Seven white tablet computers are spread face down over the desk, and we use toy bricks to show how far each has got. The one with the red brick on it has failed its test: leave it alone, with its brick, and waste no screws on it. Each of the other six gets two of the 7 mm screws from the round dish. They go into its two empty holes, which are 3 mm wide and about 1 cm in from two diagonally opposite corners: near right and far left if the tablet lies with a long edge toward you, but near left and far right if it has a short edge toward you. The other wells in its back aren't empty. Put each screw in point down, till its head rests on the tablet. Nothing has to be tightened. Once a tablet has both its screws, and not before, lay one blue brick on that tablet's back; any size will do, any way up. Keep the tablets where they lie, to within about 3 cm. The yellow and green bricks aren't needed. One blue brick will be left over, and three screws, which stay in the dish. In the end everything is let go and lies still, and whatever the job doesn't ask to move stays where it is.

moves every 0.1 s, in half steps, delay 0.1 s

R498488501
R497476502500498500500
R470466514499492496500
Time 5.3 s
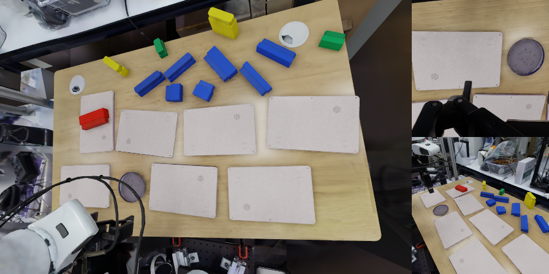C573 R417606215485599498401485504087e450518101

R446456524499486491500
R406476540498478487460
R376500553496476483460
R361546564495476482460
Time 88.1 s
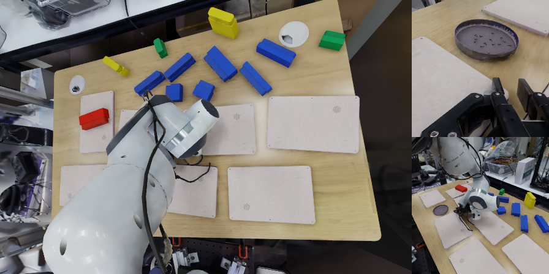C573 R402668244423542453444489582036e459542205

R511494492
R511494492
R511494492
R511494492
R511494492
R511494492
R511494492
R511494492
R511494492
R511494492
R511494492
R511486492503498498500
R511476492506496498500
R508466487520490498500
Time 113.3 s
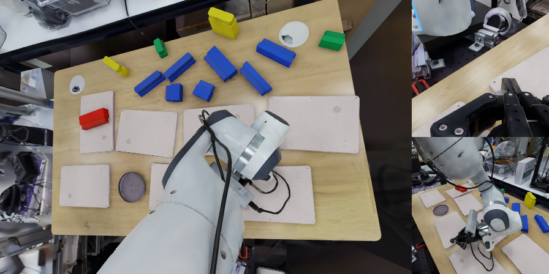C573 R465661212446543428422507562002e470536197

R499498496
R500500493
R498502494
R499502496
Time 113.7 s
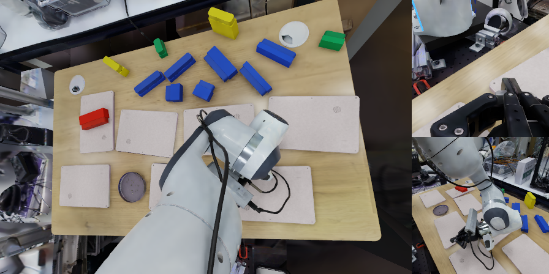C573 R465660212446543427422507562002e470535197

hold
hold
hold
hold
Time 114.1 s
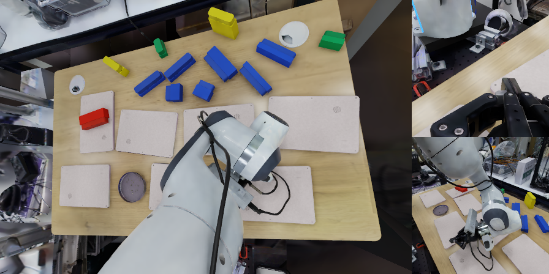C573 R465660211446543427422507562002e470535196

hold
R496504491
R492506479
R486508466
R483508458
R484510460
R485510462
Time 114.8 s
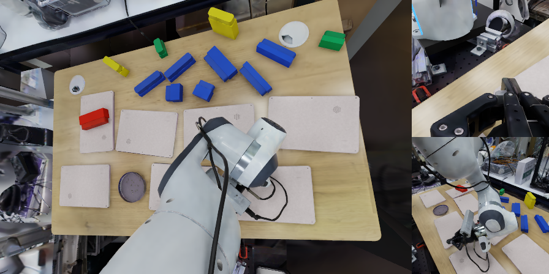C573 R463662206446542427422508562002e469534195

R489512471
R491514477
R495516486
R497516492
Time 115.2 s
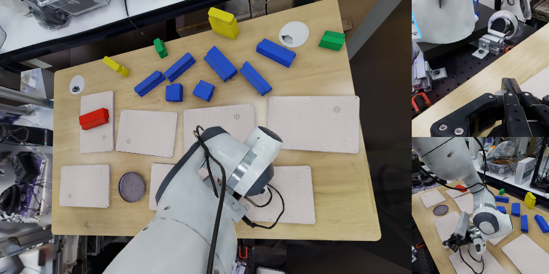C573 R462663202446543427423508563002e469532194

R498516497
R500516500
R501514502
R501514502
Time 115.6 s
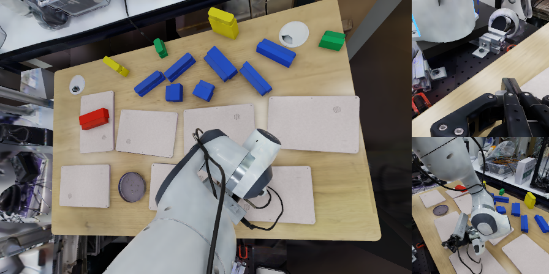C573 R461664201446543428423508563002e469532194

R501514502
R501516502
R501516502
R500516503
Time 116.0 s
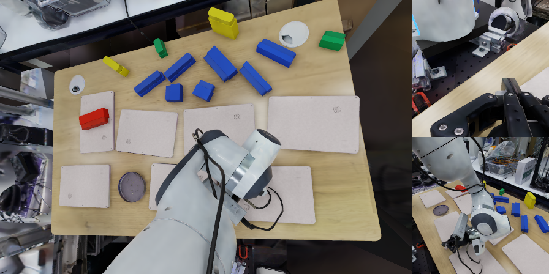C573 R461665201446544428423508563002e469532194

R500516503
R500518503
R501518502
R501518502
R501518502
R501518502
R501516502
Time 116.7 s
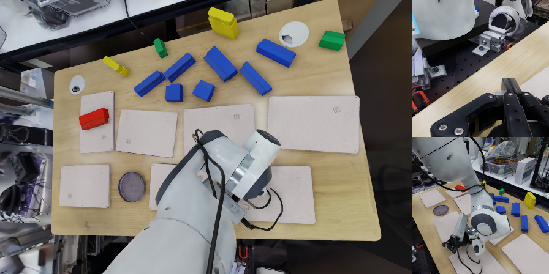C573 R461666201446544428422507562002e469533195

R501512504
R503508508
R501504509
R502500506
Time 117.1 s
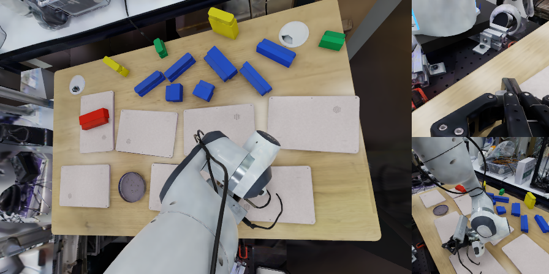C573 R461668201446543427422507562002e469534196

R502500506
R502500506
R502500506
R501502504
R501502504
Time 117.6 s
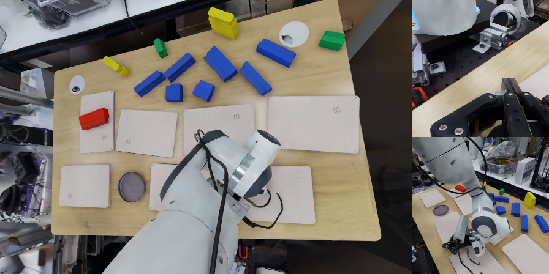C573 R462668201446543428422507562002e469535196

hold
R497502500
R497504500
R497504500
R497504500
R497506500
R497506500
R497506500
R497506500
R497506500
R497506500
R497506500
R497506500
R497506500
R497506500
R497506500
R497506500
R497506500
R497506500
R497506500
R497506500
R497506500
R497506500
R499500498
R499494498
R499490498
R499486498
R501480502
R503474508
R507468520
R511462529
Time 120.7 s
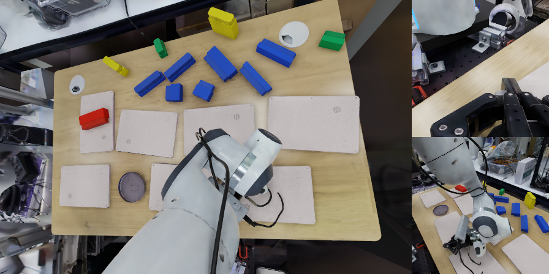C573 R462668203446544428422506562002e469535197

R509464520
R510464517
R508466514
R508468514
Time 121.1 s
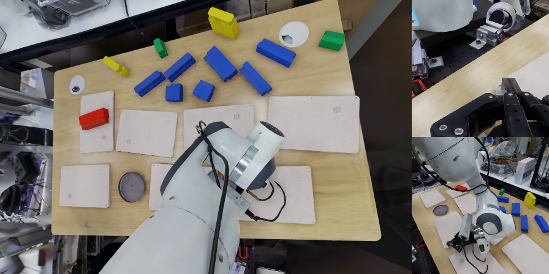C573 R464665208446544428422505562002e469535197

R506472508
R507474507494500499498
R507476507494502499498
R507476510494502499498
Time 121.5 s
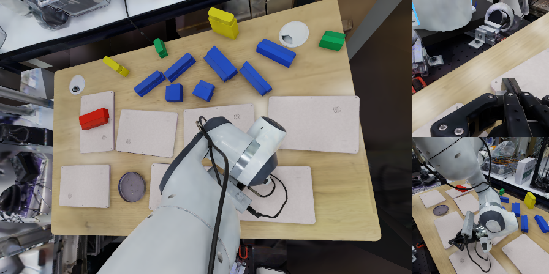C573 R464664210446545429422504562002e469535197

R506478505493502497498
R505478504493500497498
R504478502492500499498
R504478499492502499498
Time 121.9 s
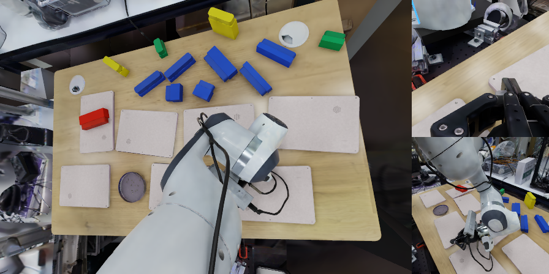C573 R465663212446545429422504562002e470536197

R503480498493502497498
R504480495493502497498
R503480493493502497498
R501480492493502497498
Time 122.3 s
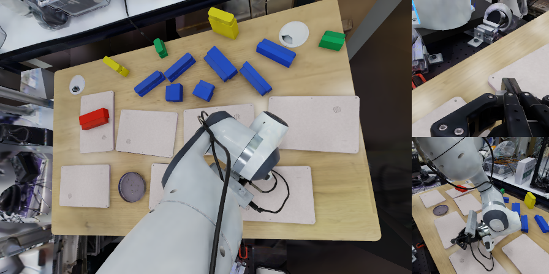C573 R465663212446544428422504562002e470536198

R500480493493502497498
R501482494
R502486496
R502490496
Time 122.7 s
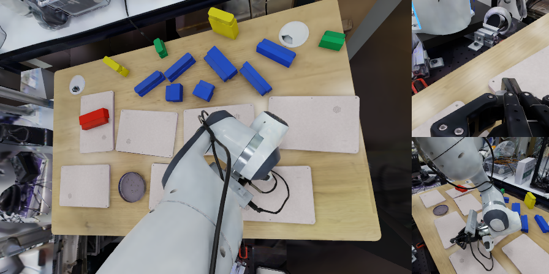C573 R465662212445542428422507562002e470536198

R502492496
R502492496
R502494496
R502496496
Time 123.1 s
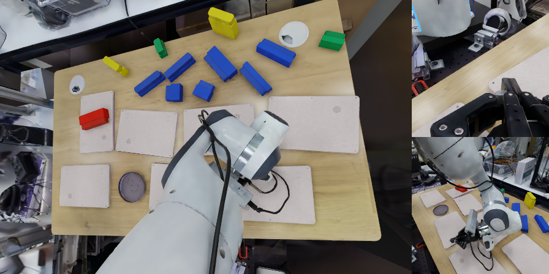C573 R465661212445542428422507563002e470536197

R502498496
R501500494
R500500493
R501502494
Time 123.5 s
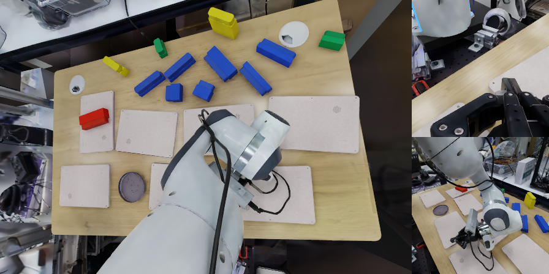C573 R465661212445543428422507563002e470535197

R500502497
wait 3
R495502489
R489504478
R484506467
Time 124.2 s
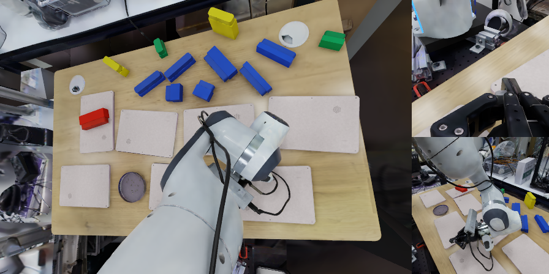C573 R465660210446542427422507562002e470535196

R482510461
R484514460
R485516462
R489518471
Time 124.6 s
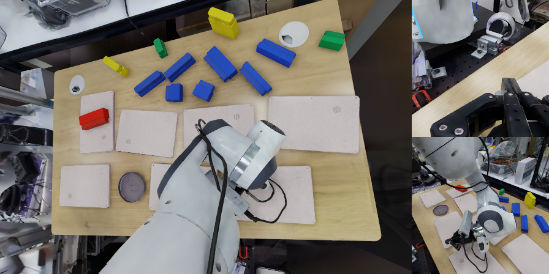C573 R462662204446541427422508563002e469533195

R492518479
R494518487
R495520493
R499518498506498501498
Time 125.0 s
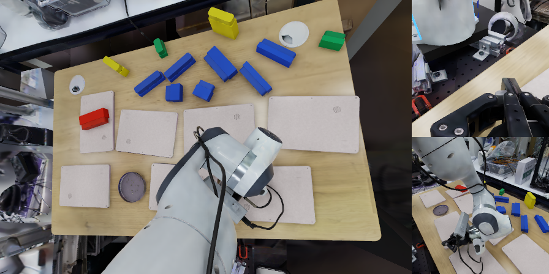C573 R461664201446542427423509563002e469533195

R500518500
R501518502
R502518503
R501518504
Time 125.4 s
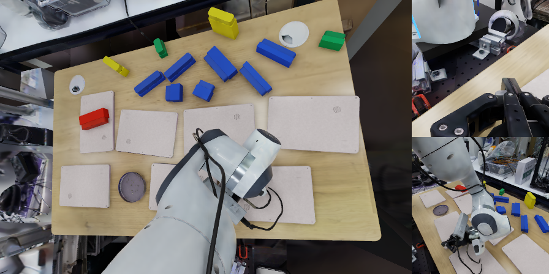C573 R461664201446542427423509563002e469533195

R501518504
R501518504
R501518502
R501520502
R501520502
R502520503
R502520503
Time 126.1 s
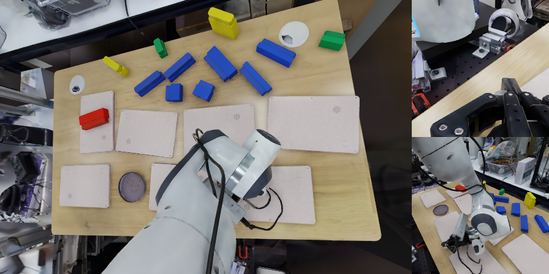C573 R461665201446543427423509563002e469533195

R502520503
R502520503
R502522503
R501520502
R500516503
R501510504
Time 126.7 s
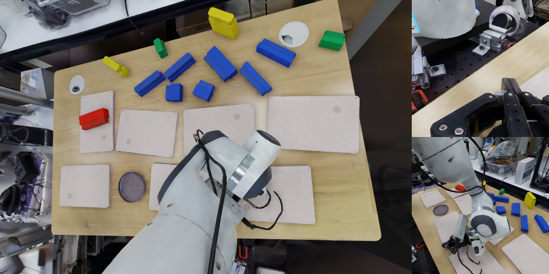C573 R461667200446543427422507562002e469534195

R500504507
R501500509
R501500509
R501500509
R501502509
R501502509
R501502509
R501502509
R501504509
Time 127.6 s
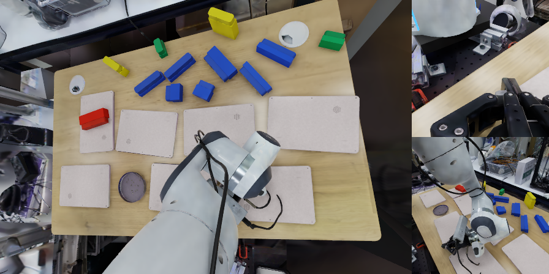C573 R461668200446542427422507562002e469535196

R501504509
R500506507
R497506500
R497506495
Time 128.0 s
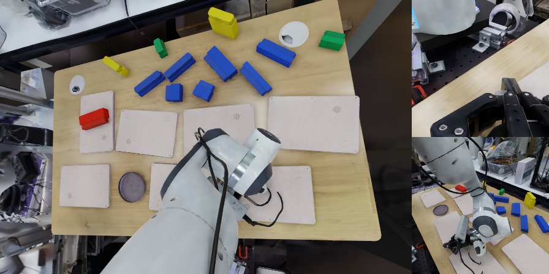C573 R462668202446543427422507562002e469535197

R498506494
R498506494
R499506496
R499506496
R498506497
R498504497
R498504497
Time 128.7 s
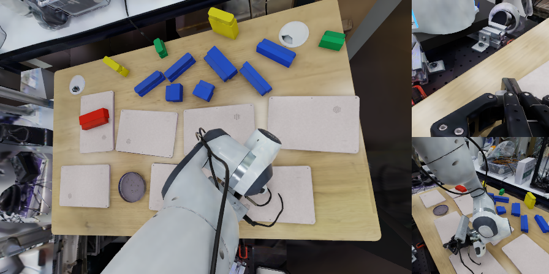C573 R462668202446543428422507562002e469535197

R498504497
R498504497
R498504497
R498504497
R498504497
R498504497
R498504497
R498504497
R498504497
R499500498500500500514
R500496500500500500508
R501494502500500500514
R496494508
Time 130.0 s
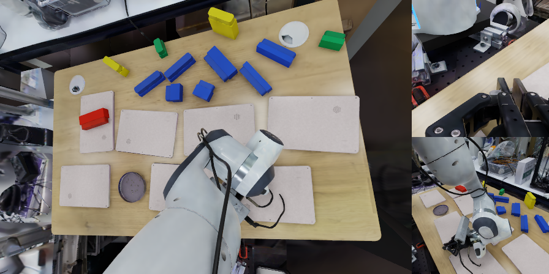C573 R463668201446543428422507563013e470535197

R497492510500498500524
R495492511500498500522
R494492512501498502519
R492494510501500502512
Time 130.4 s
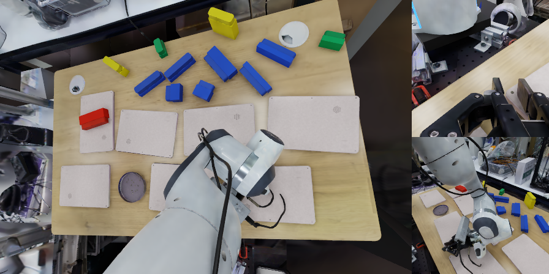C573 R463668202446543428422507562034e470535197

R493494507
R492494506
R492494506
R492494506
R492494506
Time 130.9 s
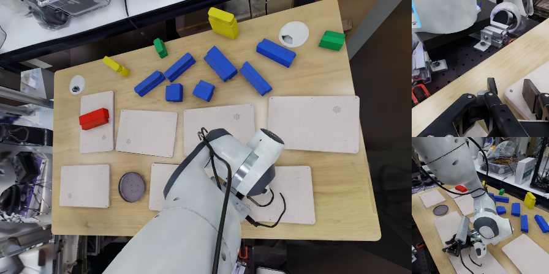C573 R463668202446543428422507563037e469535197

R494492502
R503492493
R506492491
R508492490
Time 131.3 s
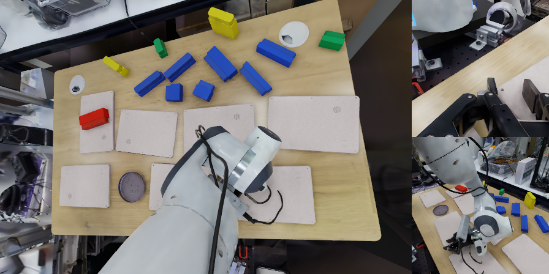C573 R462668204446543428422506562037e469536197

R506492491
R505492489
R503494490
R501494492
R503496493
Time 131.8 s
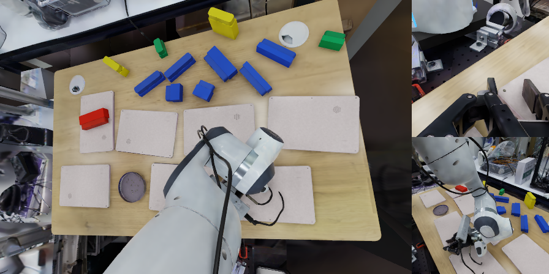C573 R462668203445543428423506563037e470536197

R504496495
R503496498
R503498498
hold
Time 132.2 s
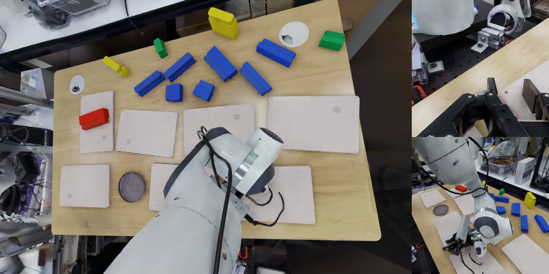C573 R462668203445542428422506563037e470535197

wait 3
R498486501
R498474501503498498500
R488456504511496495500
R475442506521496492500
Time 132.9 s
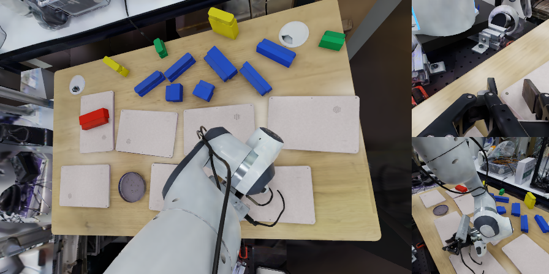C573 R462666203446543428422506562037e468533194

R440438515535492487500
R410440525546490482500
R369452536557488480500
R344460542560488477500
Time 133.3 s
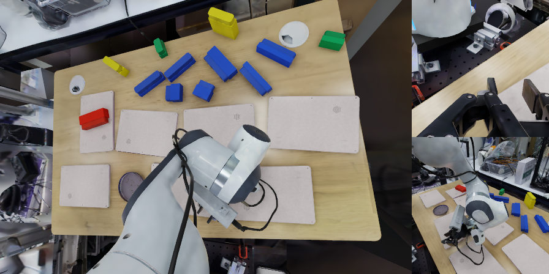C573 R454657207453558434419501558037e461522183

R332474543562486476500
R331482541562486476500
R336492542559486476500
R340500544557488477500
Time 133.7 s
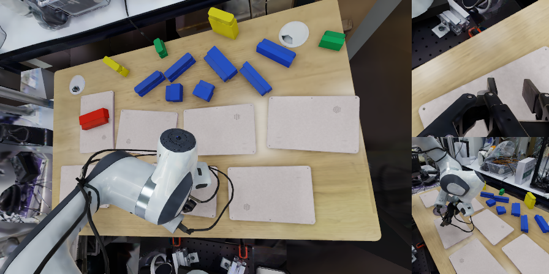C573 R428654214468580450413495549037e448513166

R343508547555486478500
R345514551553486478500
R354524549550484477500
R363532548549482475500
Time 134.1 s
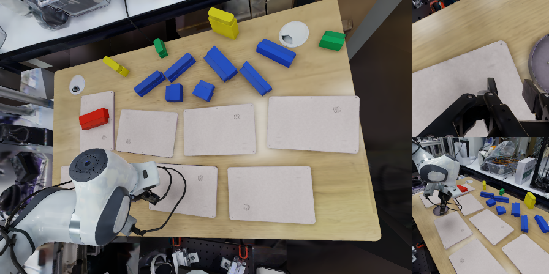C573 R404655221483595472408495540037e441511157

R393540539541484478500
R413548532535486483500
R441552524522490489500
R461554520515492494500
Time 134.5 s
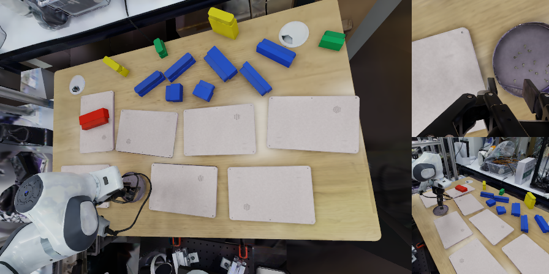C573 R391658225497600492405500531037e437511159

R472548515508496497500
R476542512504496499500
R478536511
R479530512
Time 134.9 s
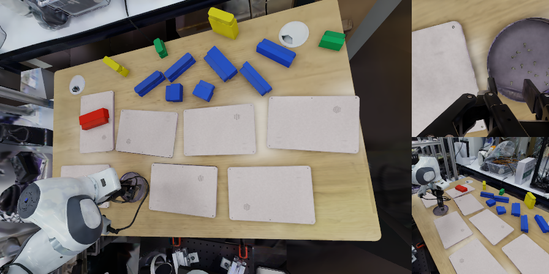C573 R390663226501600496404502529037e435513164

R479526512
R479522512
R479520512
R481516511
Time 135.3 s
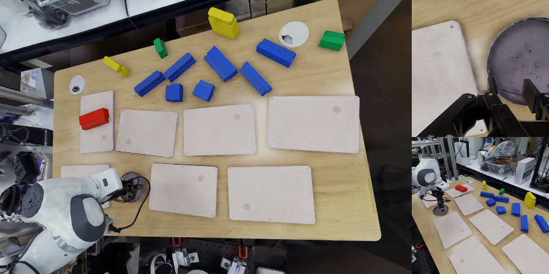C573 R390664226501600496404502529037e435514165

R481514511
R481514511
R481514511
R483514510
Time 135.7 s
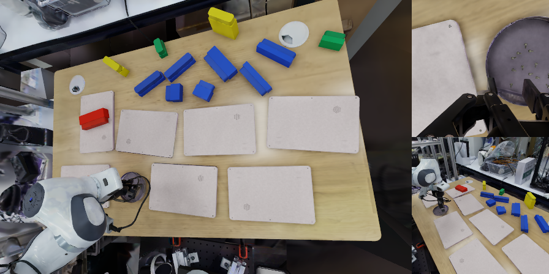C573 R389665227500600496404501529037e435514167

R487512506
R492506503
hold
hold
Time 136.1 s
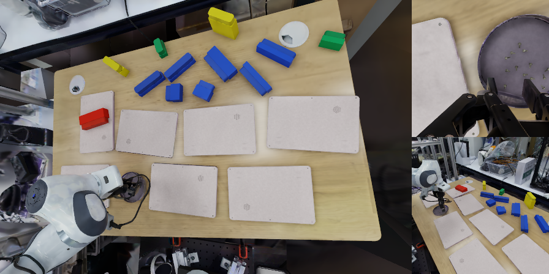C573 R388667227499600495404500529037e434515169

R502496499
R503496498
R503496498
R503496498
R503496498
R504496499
R503496498
R503496498
R503496498502500499479
R503498498502500499479
